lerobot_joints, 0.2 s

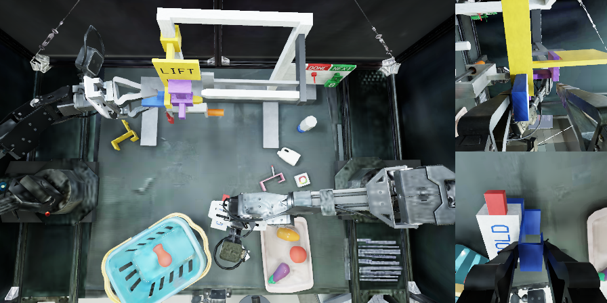R joints 4 16 11 16 57 -79, -80 -47 92, -25 8 -97, -25 -97 -1, 25. L joints 50 -26 45 -110 44 28, 190 138 353, 16 -99 0, -1 0 100, 48. Camera 1 -1 899, 14 -3 -99, 0 -100 3
{"right_j1.pos": 3.9, "right_j2.pos": 16.1, "right_j3.pos": 10.9, "right_j4.pos": 16.1, "right_j5.pos": 57.3, "right_j6.pos": -78.6, "right_grip.pos": 42, "left_j1.pos": 50.3, "left_j2.pos": -26.3, "left_j3.pos": 45.4, "left_j4.pos": -110.2, "left_j5.pos": 43.6, "left_j6.pos": 28.4, "left_grip.pos": 80}

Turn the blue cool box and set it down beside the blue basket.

{"right_j1.pos": 6.3, "right_j2.pos": 12.9, "right_j3.pos": 15.2, "right_j4.pos": 15.0, "right_j5.pos": 53.0, "right_j6.pos": -65.7, "right_grip.pos": 0, "left_j1.pos": 50.9, "left_j2.pos": -25.1, "left_j3.pos": 47.1, "left_j4.pos": -112.4, "left_j5.pos": 45.1, "left_j6.pos": 31.5, "left_grip.pos": 80}
